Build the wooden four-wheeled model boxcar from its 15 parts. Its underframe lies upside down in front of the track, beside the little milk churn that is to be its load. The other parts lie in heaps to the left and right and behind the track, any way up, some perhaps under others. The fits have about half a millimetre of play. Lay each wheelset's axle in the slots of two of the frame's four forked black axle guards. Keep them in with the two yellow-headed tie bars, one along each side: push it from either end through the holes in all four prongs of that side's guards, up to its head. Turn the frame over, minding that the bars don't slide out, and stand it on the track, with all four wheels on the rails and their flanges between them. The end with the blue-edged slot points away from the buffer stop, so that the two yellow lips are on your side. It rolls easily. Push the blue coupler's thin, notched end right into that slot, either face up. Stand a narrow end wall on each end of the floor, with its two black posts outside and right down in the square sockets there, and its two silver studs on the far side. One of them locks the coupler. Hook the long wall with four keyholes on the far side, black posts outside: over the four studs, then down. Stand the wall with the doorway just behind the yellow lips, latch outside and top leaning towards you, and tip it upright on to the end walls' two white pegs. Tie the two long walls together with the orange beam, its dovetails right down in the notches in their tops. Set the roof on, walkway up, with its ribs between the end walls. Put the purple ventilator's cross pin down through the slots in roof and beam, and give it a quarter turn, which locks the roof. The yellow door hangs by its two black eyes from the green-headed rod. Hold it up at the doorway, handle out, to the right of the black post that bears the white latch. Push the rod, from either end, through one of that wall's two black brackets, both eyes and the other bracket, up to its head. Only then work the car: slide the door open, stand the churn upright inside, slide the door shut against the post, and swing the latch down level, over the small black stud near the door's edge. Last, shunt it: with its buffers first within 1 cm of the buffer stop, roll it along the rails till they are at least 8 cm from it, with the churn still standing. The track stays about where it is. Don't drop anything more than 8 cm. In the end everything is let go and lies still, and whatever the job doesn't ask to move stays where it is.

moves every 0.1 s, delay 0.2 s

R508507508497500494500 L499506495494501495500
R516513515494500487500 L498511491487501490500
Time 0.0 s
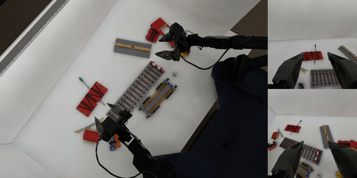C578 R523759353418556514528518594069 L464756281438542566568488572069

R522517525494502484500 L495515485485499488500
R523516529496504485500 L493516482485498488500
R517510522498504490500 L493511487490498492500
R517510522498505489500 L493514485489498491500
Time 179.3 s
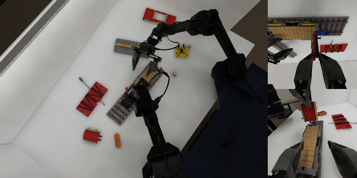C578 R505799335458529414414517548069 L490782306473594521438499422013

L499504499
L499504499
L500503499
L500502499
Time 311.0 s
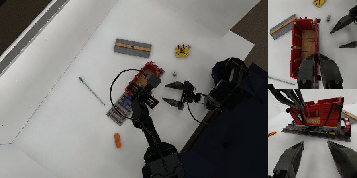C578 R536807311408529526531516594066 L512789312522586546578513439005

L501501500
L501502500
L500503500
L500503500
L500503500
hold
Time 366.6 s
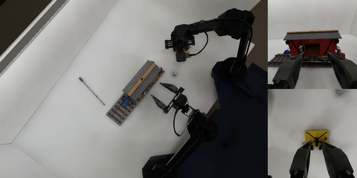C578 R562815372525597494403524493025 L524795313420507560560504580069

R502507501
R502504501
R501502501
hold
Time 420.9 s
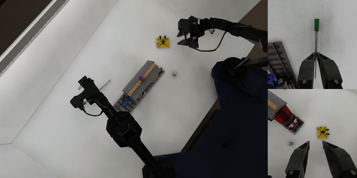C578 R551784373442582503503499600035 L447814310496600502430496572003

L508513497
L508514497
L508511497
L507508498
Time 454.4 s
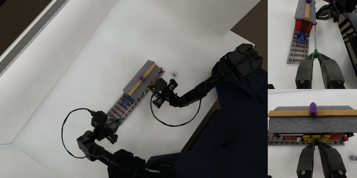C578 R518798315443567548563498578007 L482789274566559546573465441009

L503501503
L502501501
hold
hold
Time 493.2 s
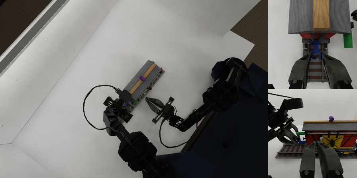C578 R511793301423509563563499578000 L487809296532586538578499437027

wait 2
R499500504
R498500506
R497500508501501499500
R496500507
R495500506
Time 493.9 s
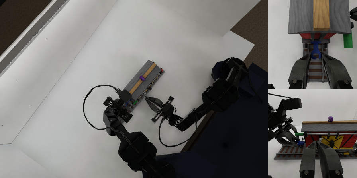C578 R511793302423509563564500577000 L487809296532586538578499437027

R495500504
R497499504
R499499505
R502498506
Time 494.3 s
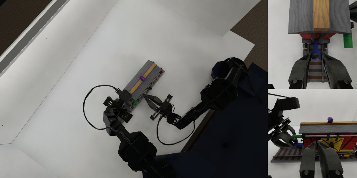C578 R509793304424509564564499577000 L487809296532586538578499437027

R504497506
R505495506
R505495506
R504496506
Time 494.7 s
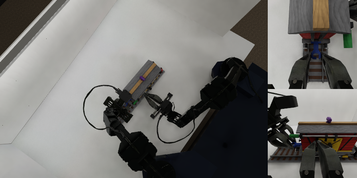C578 R510794306424509564564497577000 L487809296532586538578499437027

R505497506
R505499507
R505500508
R503499505
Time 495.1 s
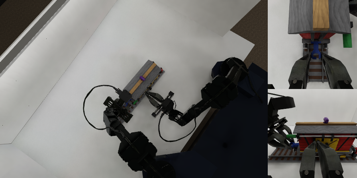C578 R512794308423509564564498577000 L487809296532586538578499437027

R503500506
R504501507
R504503507
R503504506
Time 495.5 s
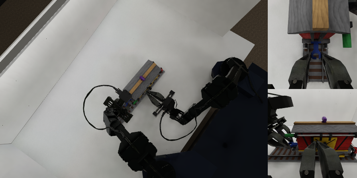C578 R513794309423509563563499577000 L487809296532586538578498437027

R502504503
R502505501
R501504501
R501503501
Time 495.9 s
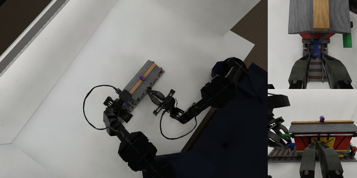C578 R513795310423509564564499577000 L487809296532586538578498437027

R501502501
R501502501
R501502501
R501502501
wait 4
R504499498
R506496495
R511496491
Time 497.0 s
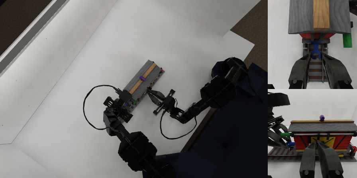C578 R513795311423509563564499577000 L487809296532586538578498437027

R513495489
R513494486
R508494489
R506493491
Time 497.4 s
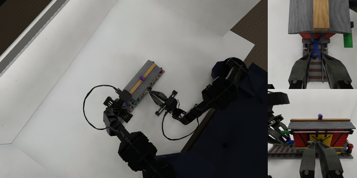C578 R517796309424510564564498577000 L487809296533586538578498437027

R506492491
R507492490
R506492489
R506492490
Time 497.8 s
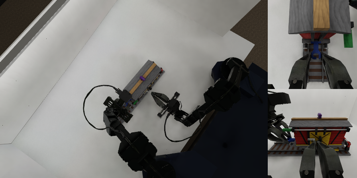C578 R519796307424510564564498576000 L487809296533586538578498437027

R505492491
R503492493
R501492495
R501493496
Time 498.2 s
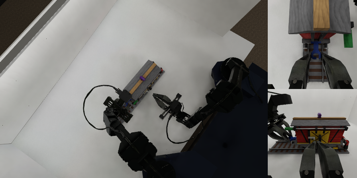C578 R521796306424509564564498577000 L487809296532586538578498437027

R500493496
R500493496
R500494496
R500497497
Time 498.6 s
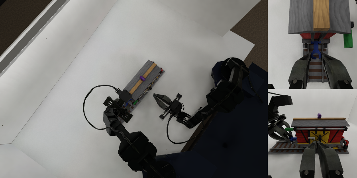C578 R521795305424509564564498577000 L487809296532586538578498437027

R500499499
R500499500
hold
hold
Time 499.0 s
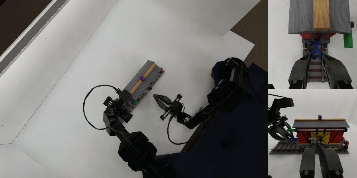C578 R521794305423509564564499577000 L487809296533586538578498437027

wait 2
L498500497
L496500494
L492500490
L488500486
L485500482
L483500481
L483499481
L483500481
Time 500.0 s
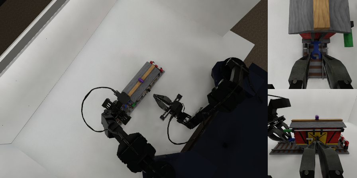C578 R521794305423509564564499577000 L484809292533586538577498437027

L483499481
L483500480
L483500481
L483500481
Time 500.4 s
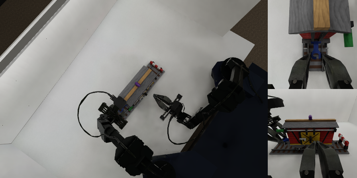C578 R521794305423509564564499577000 L480809288533586538577498437027

L484500481
L485500482
L488500486
L489500488
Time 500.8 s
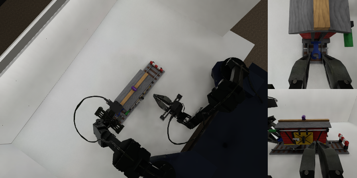C578 R521794305423509564564499577000 L476809283533586538578498437027

L490500489
L489500489
L489500489
L490500489
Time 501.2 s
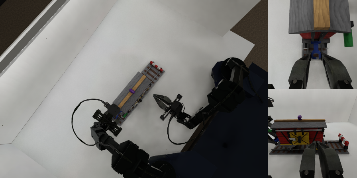C578 R521794305423509564564499577000 L474809280533586538578498437027

L490500490
L491500492
L493501494
L495501495
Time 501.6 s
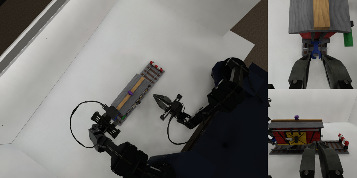C578 R521794305423509564564499577000 L472809278533586538578498437027

L495501496
L495501496
L495501496
L495501496
